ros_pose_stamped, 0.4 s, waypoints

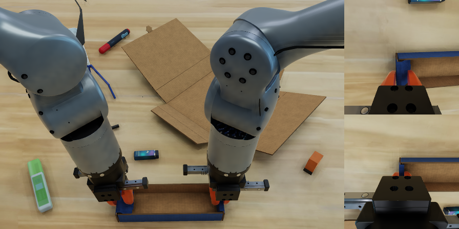R 209 -49 21, 0 0 -100, -5 100 0, 9. L 199 122 28, 1 -13 -99, 6 -99 13, 19. Camera -62 19 521, 69 4 -72, 4 -100 -1
right_pose: {position: {x: 0.2094, y: -0.0494, z: 0.0212}, orientation: {x: -0.026, y: 1.000, z: 0.001, w: 0.002}}
right_gripper: {position: 0.0086}
left_pose: {position: {x: 0.1991, y: 0.1219, z: 0.0279}, orientation: {x: 0.998, y: 0.030, z: 0.003, w: 0.063}}
left_gripper: {position: 0.0189}

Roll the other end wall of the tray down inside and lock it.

right_pose: {position: {x: 0.2089, y: -0.0499, z: 0.0203}, orientation: {x: -0.028, y: 1.000, z: -0.001, w: 0.000}}
right_gripper: {position: 0.0000}
left_pose: {position: {x: 0.1993, y: 0.1216, z: 0.0206}, orientation: {x: 1.000, y: 0.029, z: 0.002, w: -0.002}}
left_gripper: {position: 0.0000}
